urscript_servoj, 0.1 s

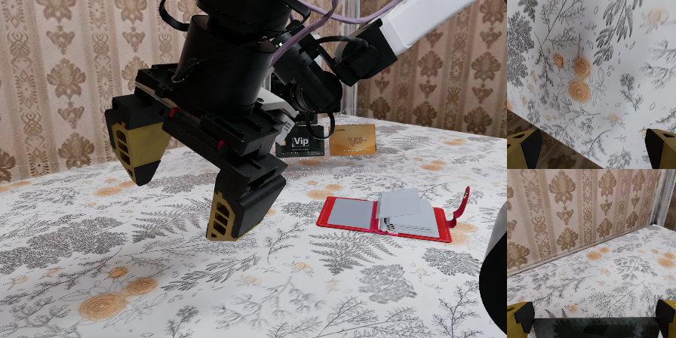R joints 44 141 106 -8 78 41, 500 -48 129, 79 -60 -14, -60 -80 2, 85. L joints 12 67 44 -43 -1 87, 256 367 110, 39 11 -91, -88 -24 -40, 75. Camera -8 536 228, 69 -65 -30, -69 -73 0
servoj([0.7699, 2.4574, 1.8476, -0.1310, 1.3649, 0.7135]) # right
rq_move(25) # right
servoj([0.2167, 1.1694, 0.7712, -0.7558, -0.0256, 1.5255]) # left
rq_move(51) # left

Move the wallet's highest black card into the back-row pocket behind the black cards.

servoj([0.7694, 2.4520, 1.8279, -0.1021, 1.3577, 0.6826]) # right
rq_move(0) # right
rq_move(48) # left
